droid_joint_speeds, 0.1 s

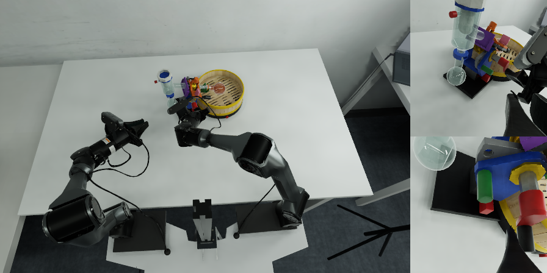R joints 56 123 -88 -62 58 65, 393 12 107, 77 -18 -61, 21 -83 51, 32. L joints 22 70 -27 86 -62 -67, 295 200 205, 68 -68 -27, -64 -74 22, 15. Camera -144 -4 924, 46 -1 -89, -6 -100 -1

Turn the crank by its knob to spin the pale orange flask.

[0.00, 0.00, -0.01, 0.00, 0.00, -0.01, 0.67, 0.00, 0.00, 0.00, 0.00, 0.00, 0.00, 0.84]
